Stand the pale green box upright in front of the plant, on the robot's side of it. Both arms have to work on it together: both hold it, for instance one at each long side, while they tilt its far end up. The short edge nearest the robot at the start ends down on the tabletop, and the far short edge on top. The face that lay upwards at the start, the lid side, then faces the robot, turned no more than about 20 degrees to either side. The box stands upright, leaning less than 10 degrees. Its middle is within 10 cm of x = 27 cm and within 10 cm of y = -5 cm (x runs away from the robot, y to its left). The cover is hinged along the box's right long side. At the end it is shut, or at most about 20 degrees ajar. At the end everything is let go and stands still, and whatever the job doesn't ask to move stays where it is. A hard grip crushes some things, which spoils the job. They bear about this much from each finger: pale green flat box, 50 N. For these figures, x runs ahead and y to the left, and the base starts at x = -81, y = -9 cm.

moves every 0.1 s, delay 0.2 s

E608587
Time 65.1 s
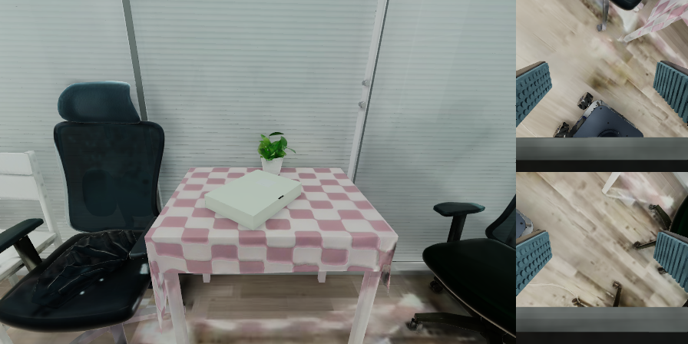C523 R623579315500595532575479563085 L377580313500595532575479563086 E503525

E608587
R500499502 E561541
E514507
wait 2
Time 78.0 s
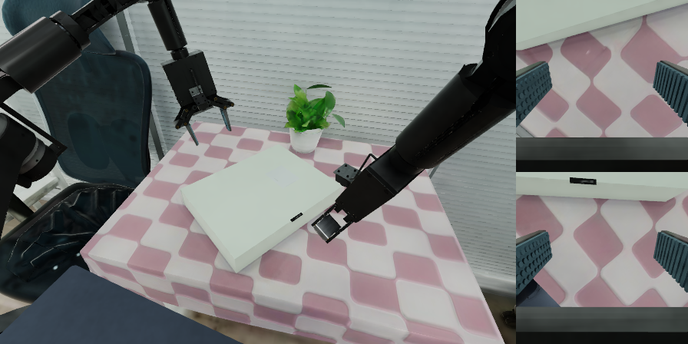C540 R535592327493593536579483559085 L472592395524597497414520453086 E521540

R490504504500499500500 L505503503497493500500
R496502502 L503502501499497500500
hold
hold
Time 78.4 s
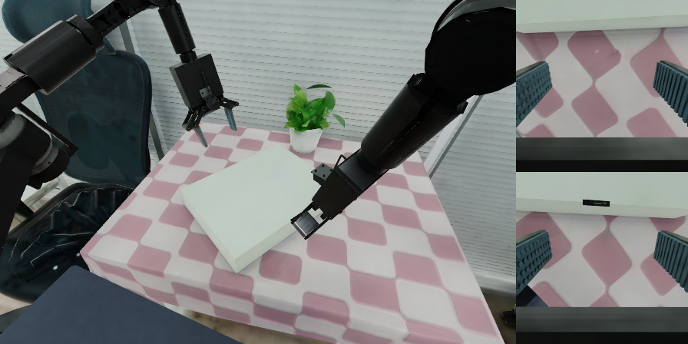C540 R528594330492593537578483561085 L475594397525597495423517439086 E521540

hold
R501505500 L501505501
R503510499 L501509502
R503518499 L501518502
R503524500 L502525501
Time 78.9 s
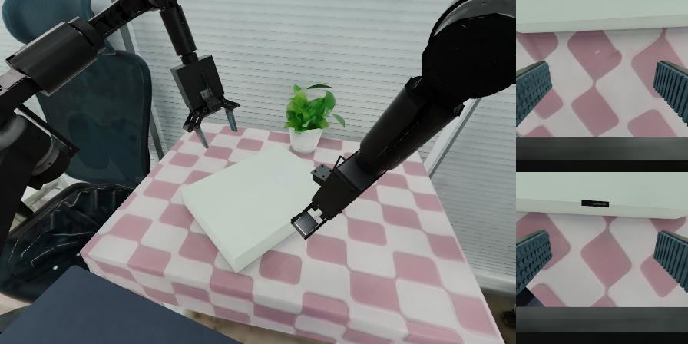C540 R529596330492593537577482561085 L476595397525597495423517439086 E521540

R502527500 L502528500
R501529501 L502528499
R497528504 L503527496
R495527506 L505526493
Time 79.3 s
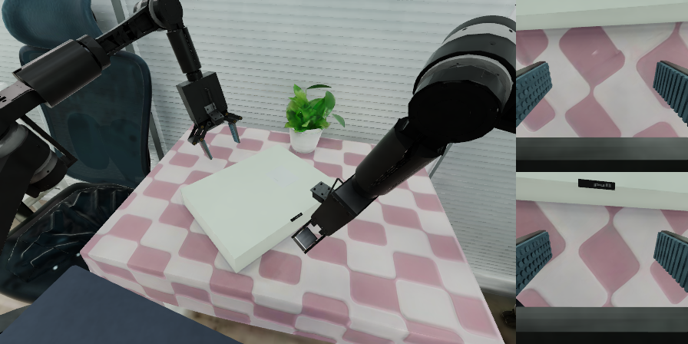C540 R530606330492593537578482561085 L477606397525597495423517439086 E521540

R491519510 L509519489
R489512514 L511512486
R489506512 L510506488
R491503510 L508502490
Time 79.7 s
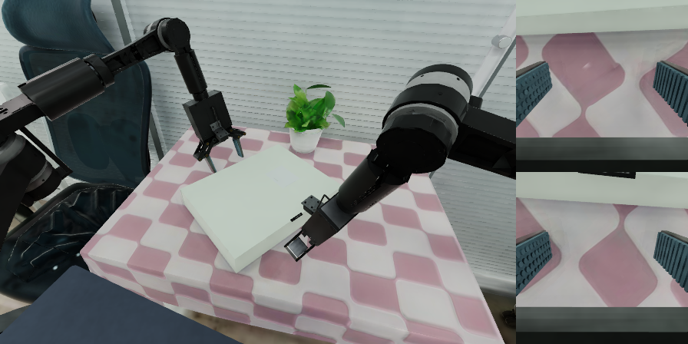C540 R527615334492593537578483561085 L480615393525597495423517439086 E521540

R493501508 L506500492
R494500506 L505500493
R495500505 L504500494
R496500505 L504500495
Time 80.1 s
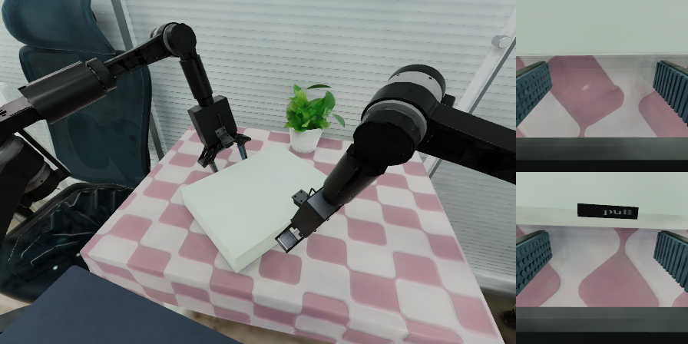C540 R524616338492593537578482561085 L483617389525597495423516439086 E521540

R496500504 L504500496
R497501504 L503500496
R498500503 L502500497
R498500501 L502500498
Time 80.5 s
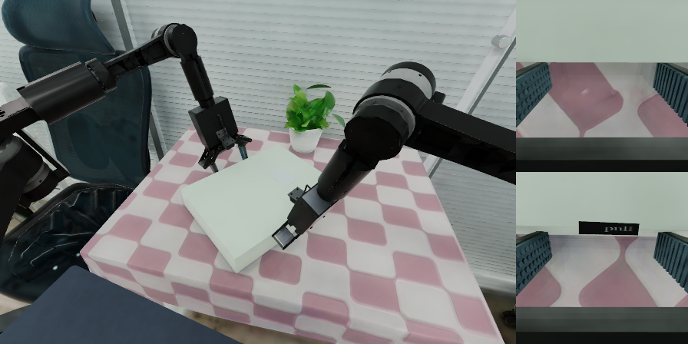C540 R523616340493593536577482561085 L483617389524597496423517439086 E521540

L503499498
L502499498
L502499498
L502500498
L502500497
L502499497
L502499498
L502499498
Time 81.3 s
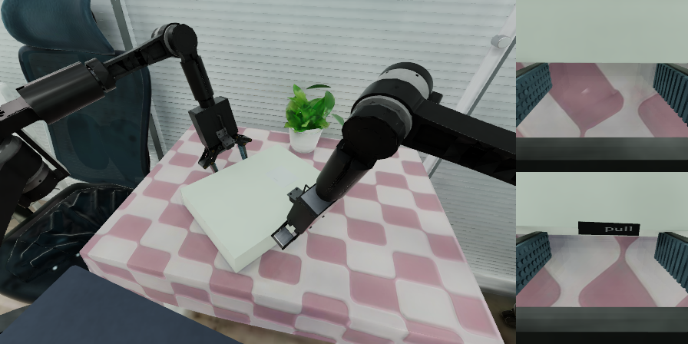C540 R522617340493593536577482561086 L483617389524597496423517439086 E521540

R500497502 L502497497
R500495503501499499500 L502495497499499498500
R500490504502498497500 L502491497500498495500
R500486505504497495500 L502487496500498492500
R502482507505497493500 L501483496500497490500
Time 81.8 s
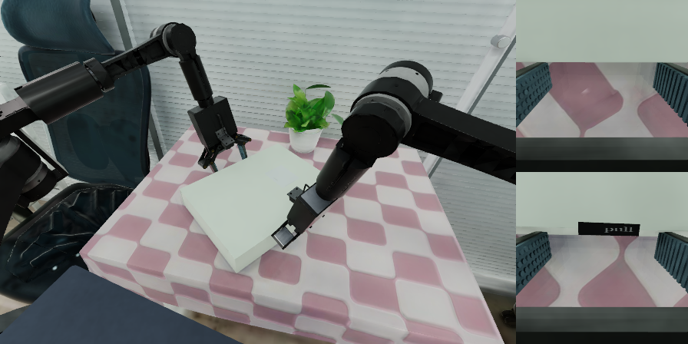C540 R523616340494593536577481562086 L483616389526597496424518438086 E521540

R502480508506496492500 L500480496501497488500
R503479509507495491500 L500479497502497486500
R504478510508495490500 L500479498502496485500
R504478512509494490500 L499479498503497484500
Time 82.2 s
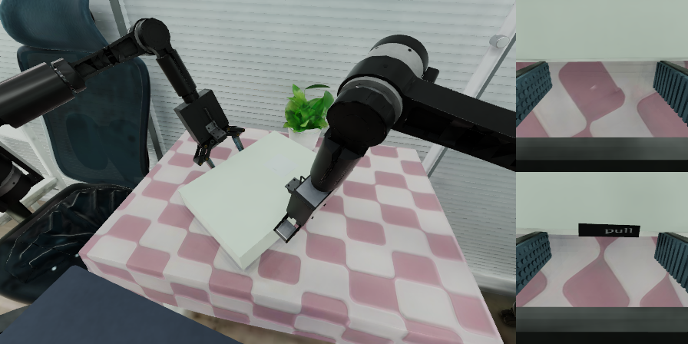C540 R525609342502591542570468564086 L482609389540592501430531436086 E521540

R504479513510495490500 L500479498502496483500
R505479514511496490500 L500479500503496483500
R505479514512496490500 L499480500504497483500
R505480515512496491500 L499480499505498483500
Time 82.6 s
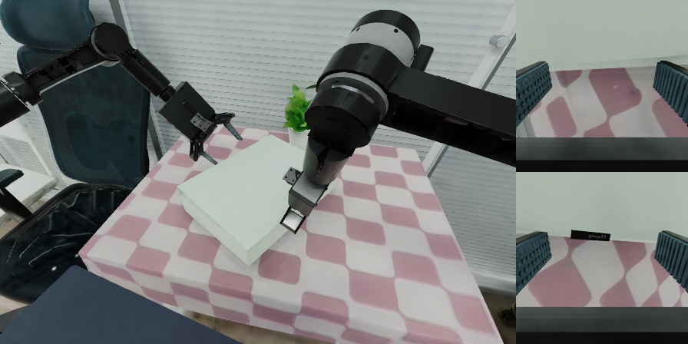C540 R527600347513583554555449566086 L483599390561579509441552438086 E521540

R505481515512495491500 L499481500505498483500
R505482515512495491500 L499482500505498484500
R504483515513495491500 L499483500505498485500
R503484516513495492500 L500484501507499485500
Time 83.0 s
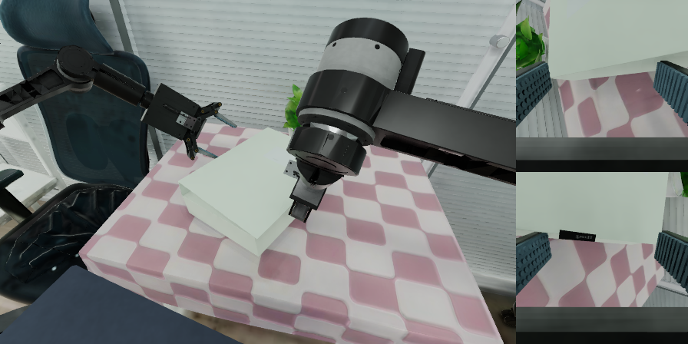C540 R531591353520570569540430559086 L482591390578560517457572445086 E522540

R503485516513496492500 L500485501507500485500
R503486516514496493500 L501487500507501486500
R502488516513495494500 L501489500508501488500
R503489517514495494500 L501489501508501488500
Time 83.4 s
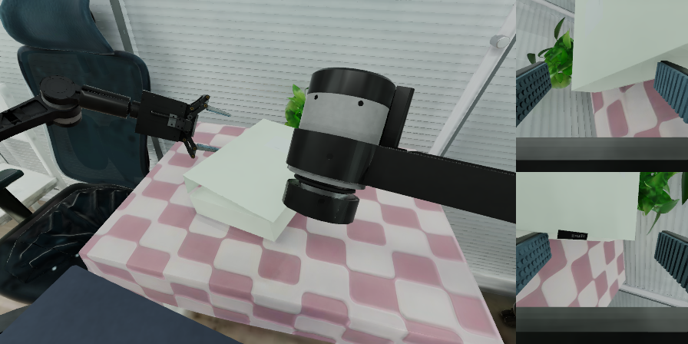C540 R534584360524551583524415546086 L481584392589539524473586458087 E522540

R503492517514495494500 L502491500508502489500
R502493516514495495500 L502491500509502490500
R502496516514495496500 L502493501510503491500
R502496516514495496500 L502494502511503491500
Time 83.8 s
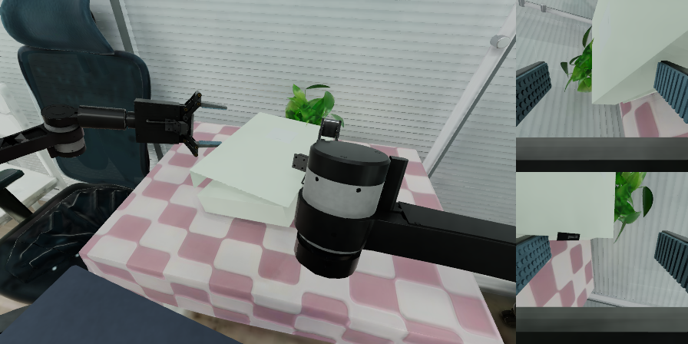C540 R536579368522530593511405528086 L482579393594520527487596474087 E522540

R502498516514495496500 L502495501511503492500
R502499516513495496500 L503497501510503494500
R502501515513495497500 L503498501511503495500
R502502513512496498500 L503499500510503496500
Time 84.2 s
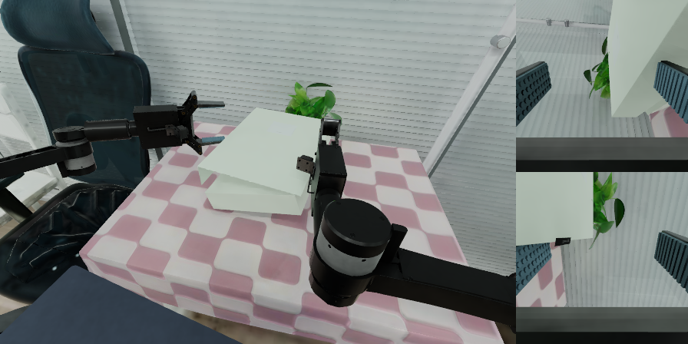C540 R537577375516508598501400508086 L482577394597505525497600494087 E522540

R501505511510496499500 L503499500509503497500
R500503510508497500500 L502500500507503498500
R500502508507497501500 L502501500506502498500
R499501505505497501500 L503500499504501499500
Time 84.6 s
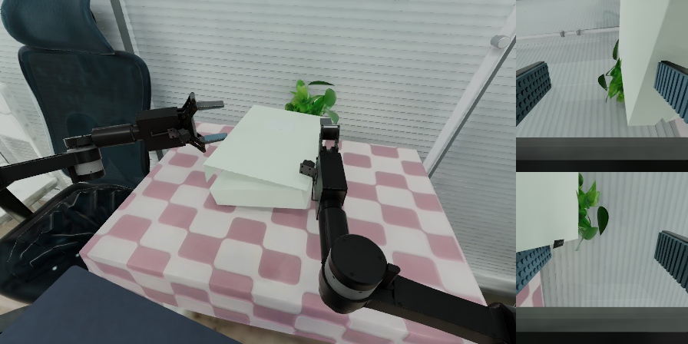C540 R538577381511490599495401491086 L483576395598496522502599510087 E522540

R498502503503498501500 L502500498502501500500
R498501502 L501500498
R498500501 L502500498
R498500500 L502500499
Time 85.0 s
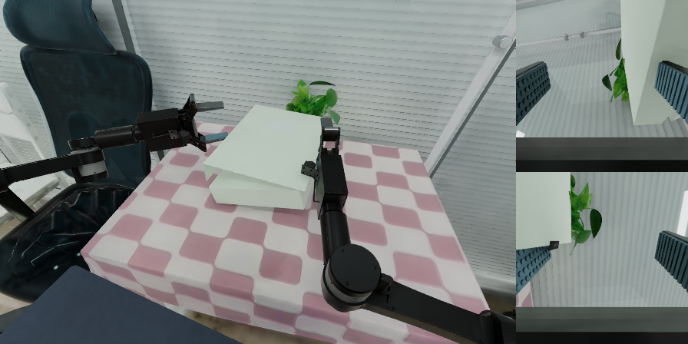C540 R539577383509483598494402484086 L483577396598494520503599516088 E522540

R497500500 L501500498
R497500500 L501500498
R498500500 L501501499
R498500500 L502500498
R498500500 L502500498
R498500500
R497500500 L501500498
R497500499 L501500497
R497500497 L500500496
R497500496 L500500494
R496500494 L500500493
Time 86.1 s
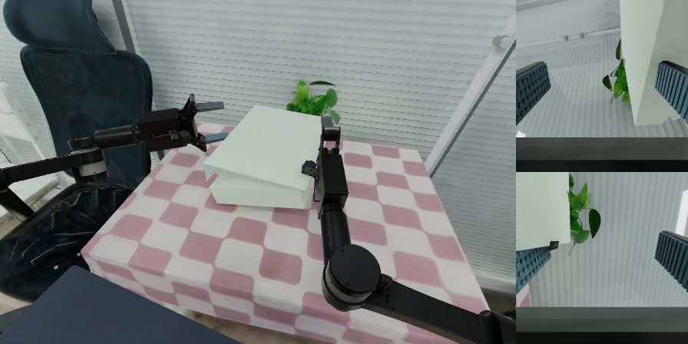C540 R539577383509483598494402483086 L483577395598494520503599517088 E522540

R496500493 L499500492
R496500491 L499501491
R495500490 L499501490
R495501489497500502500 L498501490497500500500
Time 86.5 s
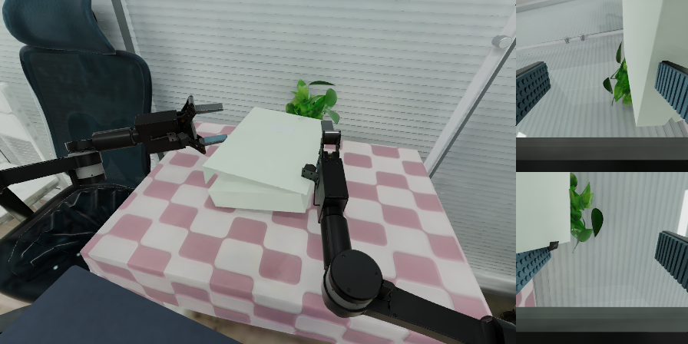C540 R539578381509484598494401484086 L483577392598494520503599517088 E522540

R495501488495501503500 L498501492494499500500
R494500487492501503500 L498502493491498501500
R494502487490501504500 L499503494489498502500
R495503486489502505500 L499504495489498503500
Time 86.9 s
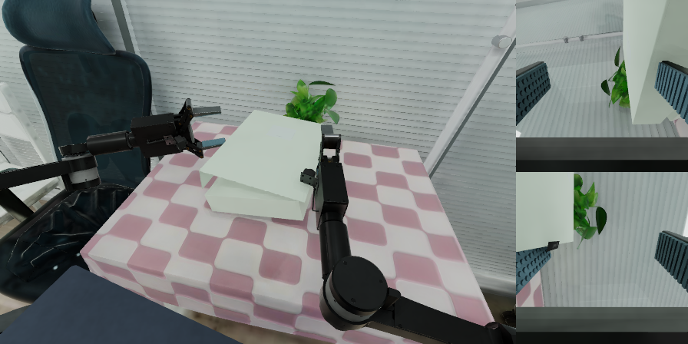C540 R538579376511490599495401490086 L482577389598496522502599510088 E522540

R494503485489503505500 L499505494489498504500
R493503484489503505500 L499507494489498504500
R494505484488502505500 L499508494488497505500
R495505485488502506500 L500509493488497506500
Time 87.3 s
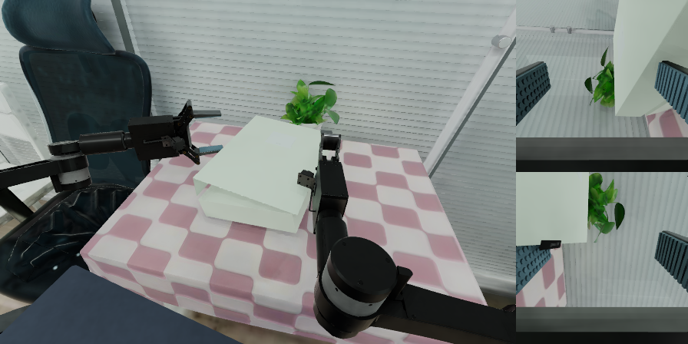C540 R537580370516507598500400507086 L481580387597504525497600493088 E522540

R495506485489503506500 L500510493489498506500
R494510485488503506500 L501512494489498507500
R494511486488503507500 L502513495489498508500
R495512486489504508500 L502515495490498508500
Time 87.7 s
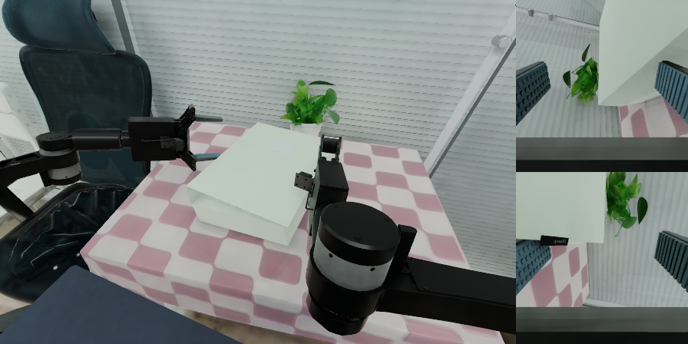C540 R536584363519527594508404526086 L480584385594518528490596474088 E522540

R496514487489504508500 L503516495490498508500
R496515489489503508500 L504516496490499509500
R496516491490504508500 L504517497491499510500
R496517492491504508500 L504516498492499509500
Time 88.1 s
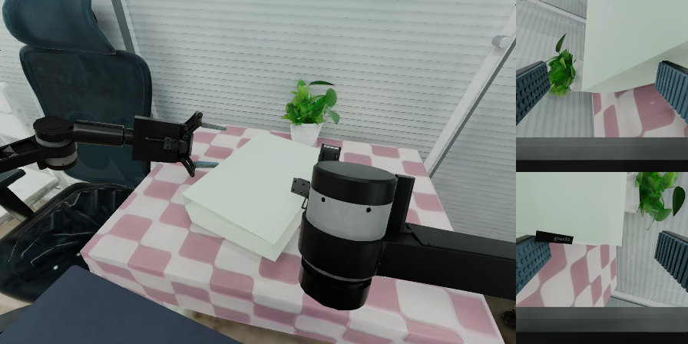C540 R534591356521546586518411543086 L481591384590534528479589459088 E522540

R496516493491503508500 L505516497492500509500
R497515494492503508500 L505515498493500508500
R497513496494504507500 L505512499494500507500
R497511497495503506500 L504511498494500506500
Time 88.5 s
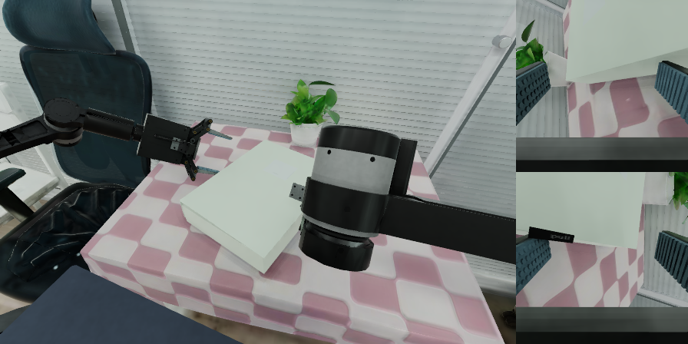C540 R534598352520560577528421554086 L482598384584549524468580449088 E522540

R497509497496502506500 L504509498495500505500
R497506499498502505500 L504506497496499503500
R497503500499502504500 L503503498
R497501500500501503500 L502501498
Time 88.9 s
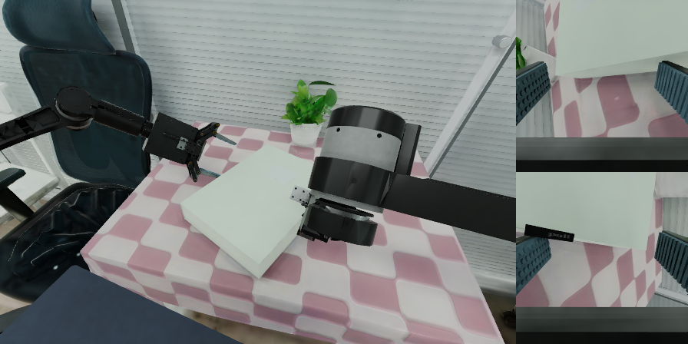C540 R534602351518567572534427559086 L483603385579558521462573444088 E522540

R497500501 L502500497
R497500501 L501500497
R497500501 L501500497
R497499501 L502500497
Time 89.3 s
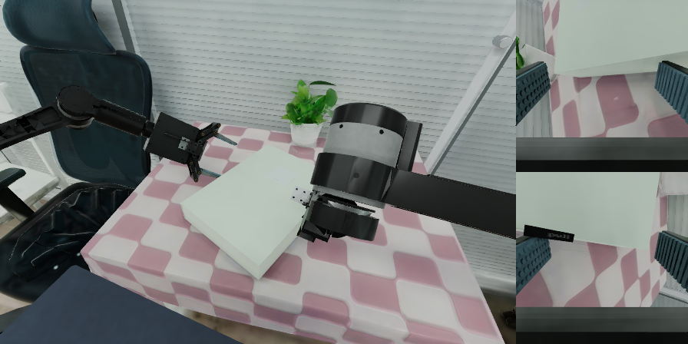C540 R534603350518568571536428560086 L483603385579558521462573443088 E522540

R497499501 L502500497
R497500501 L501500498
R497500501 L501500498
R497499501 L502500497
R498499501 L500500499
R498499500 L498500501
R500500498 L495500505
R502500497 L491499509
R504499495 L490497515496498499500
R506500493 L490495521493495498500
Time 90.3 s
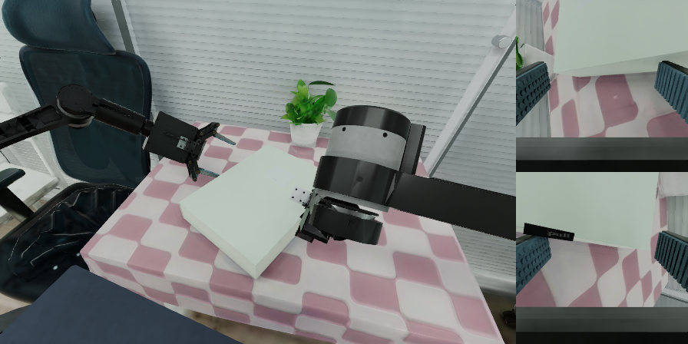C540 R533603350516568572538429559086 L482603386579558520461572442087 E522540

R508500492499501501500 L494493527490492496500
R508499491498501502500 L498491530488491494500
R507499489493502506500 L505491533487490494500
R507500488488503511500 L511492533486490494500
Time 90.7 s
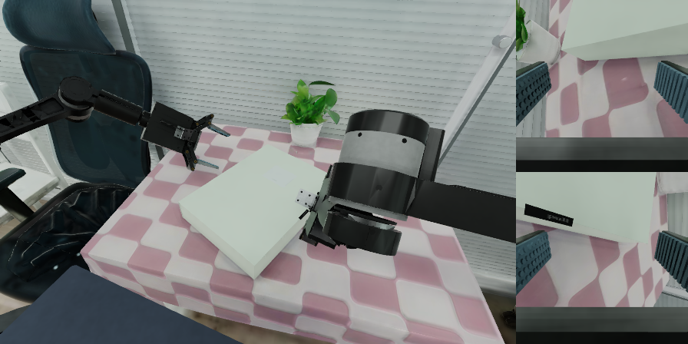C540 R535603347515568572539429559086 L478601395580557520471565430087 E522540

R507499488487503512500 L518495531486490493500
R507498488487504512500 L523497531485489493500
R504498486487504512500 L526500529486489494500
R503498486488504512500 L529502526486489494500
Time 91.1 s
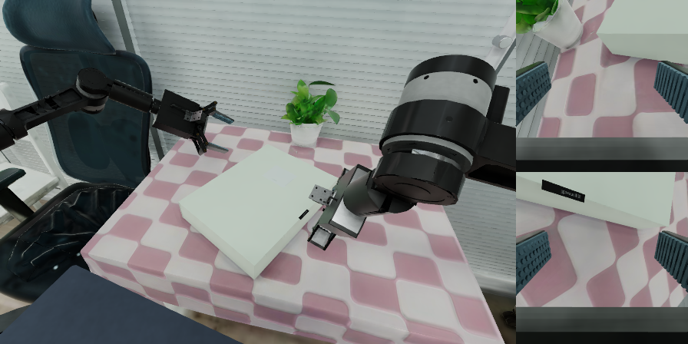C540 R538603342507581558550447568086 L483598409582553521489550414087 E522540

R501498487489503512500 L531505523486489493500
R500498489489503511500 L532507521486490493500
R497498492490503508500 L533510517485490493500
R495498495492502507500 L534512515486489494500
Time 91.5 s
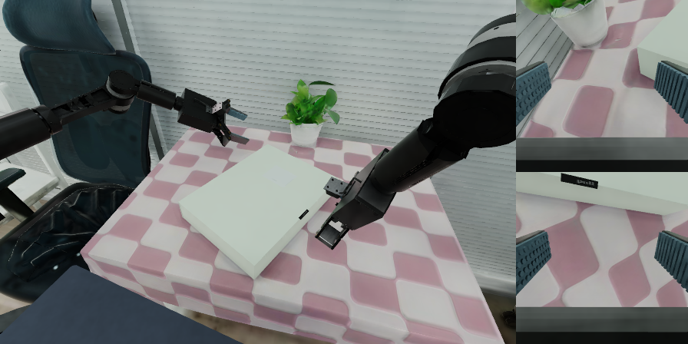C540 R538602336494590543561469573086 L496599421583550524510529405087 E522540

R495500498495501505500 L534514512486490494500
R497500501497501503500 L533514510487490494500
L530514507491493496500
L528514505495497498500
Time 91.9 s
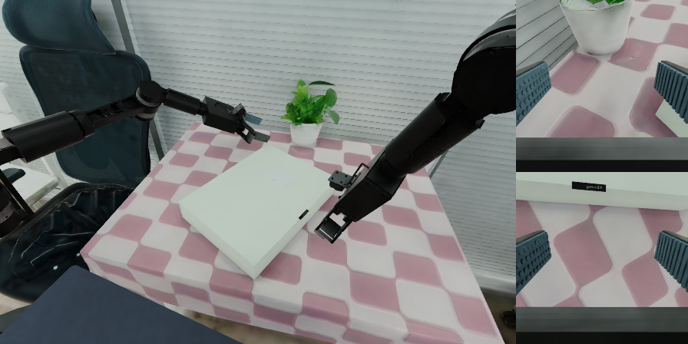C540 R537601335487593535565481574086 L508603427584547527526508404087 E522540

L523512503
L519510502
L513507501
L507504500
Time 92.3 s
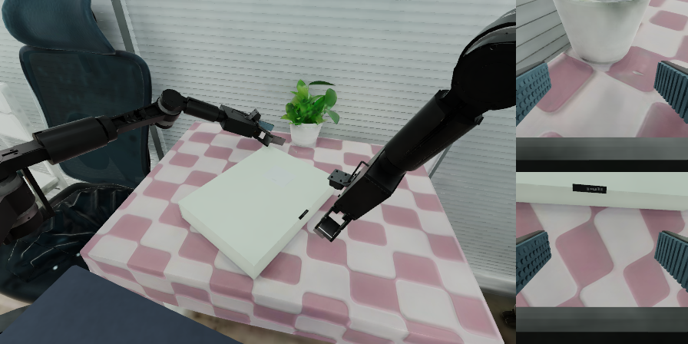C540 R537601335486593534566483573086 L519609429584547528533498406087 E522540

L503502500
hold
hold
hold
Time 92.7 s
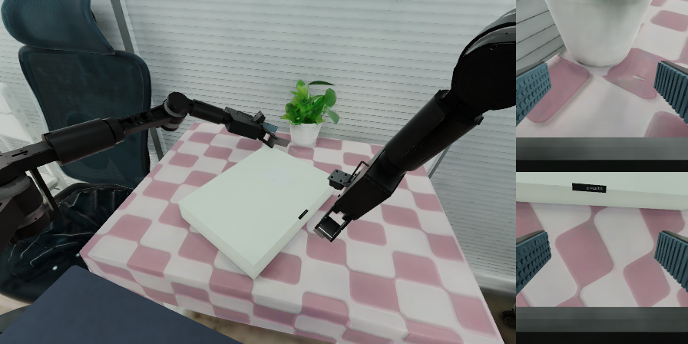C540 R537601335486593533566483573086 L523611430584546528533497406087 E522540

L503502501501499499500
L506503502503499499500
L510505505
L514507507
L516507506
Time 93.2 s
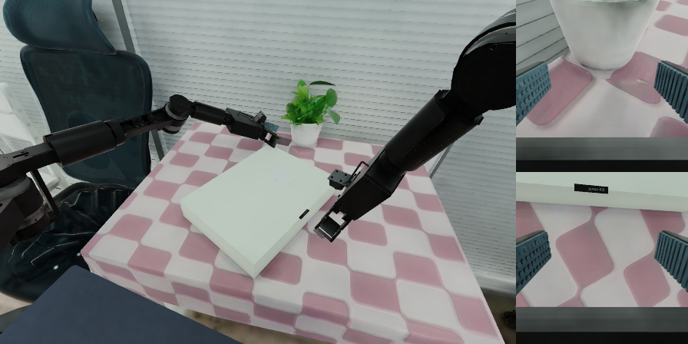C540 R537601335486593533566483574086 L524611431584544530535497406087 E522540

L500500500500500500500 B500500500
L500500500500500500500
L499503501
L498500498
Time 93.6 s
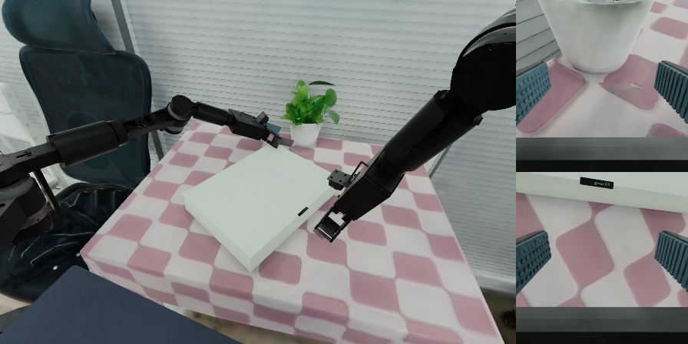C540 R536601335486593533566483574086 L526611430585545529535494406087 E522540

hold
L499500500500500500495
L500500500500500500495
L500500500500500500495
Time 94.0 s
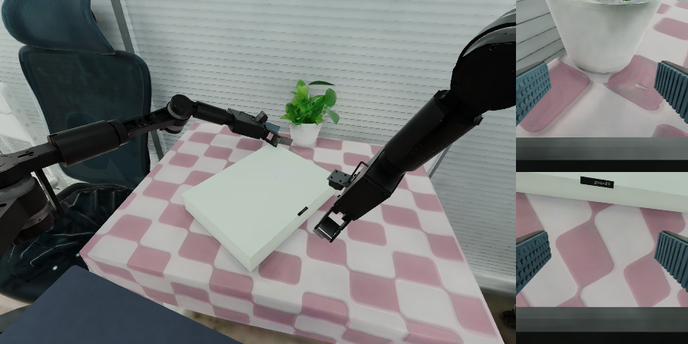C540 R536601335486593533566483574086 L525611431585545529535494407087 E522540

L500500500500500500495
L500500500500500500495
L500500500500500500495
L500500500500500500495
